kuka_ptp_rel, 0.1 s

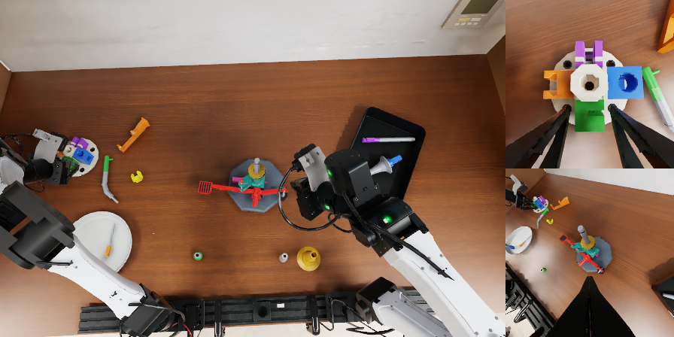R joints 28 62 53 -40 -12 3, 254 -74 220, 48 50 -72, 55 -81 -19, 0. L joints 45 134 101 -42 26 59, 409 546 29, 47 -16 -87, -32 -95 0, 55. Camera 30 31 903, 37 -2 -93, -5 -100 0

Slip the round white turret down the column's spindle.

L: PTP_REL {A1 0.00, A2 0.00, A3 -0.01, A4 0.06, A5 -0.04, A6 -0.01}
L: GRIP(12.8)
